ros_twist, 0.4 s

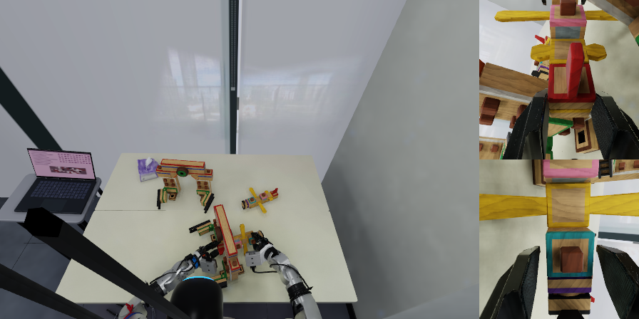R 342 -160 86, 74 49 -46, 45 13 88, 46. L 322 -20 75, 59 -78 -19, -45 -13 -88, 31. Camera -62 -68 1000, 68 -4 -73, -3 -100 2

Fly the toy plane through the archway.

right_twist: {linear: {x: 0.021, y: 0.011, z: -0.012}, angular: {x: 0.00, y: 0.00, z: 0.00}}
right_gripper: {position: 0.041}
left_twist: {linear: {x: 0.000, y: 0.000, z: 0.000}, angular: {x: 0.00, y: 0.00, z: 0.00}}
left_gripper: {position: 0.000}
